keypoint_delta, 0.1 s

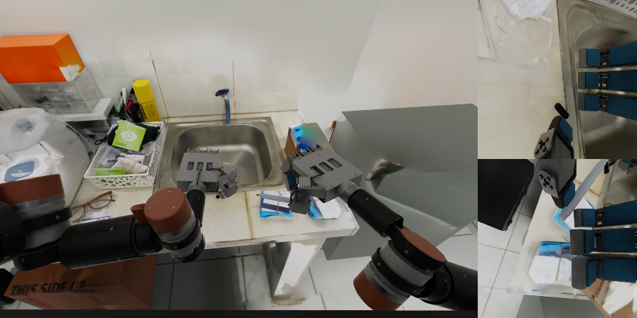R 147 513 348, 2 100 -8, -16 -7 -99, 0, tips -99 -72 132, -85 -90 120, -50 -86 89, -25 -101 83. L -69 573 431, -3 100 -3, -52 1 86, 22, tips -101 70 133, -91 102 128, -65 117 125, -37 129 118. Base. Head 0 46. Camera 605, 0 72 70, 100 0 0

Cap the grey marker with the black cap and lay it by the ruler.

R500500500500500500500500500t499500500i500500500m500500500r500500500 L501500499501501503506500495t501500500i500500500m500500500r500500500 B500500500
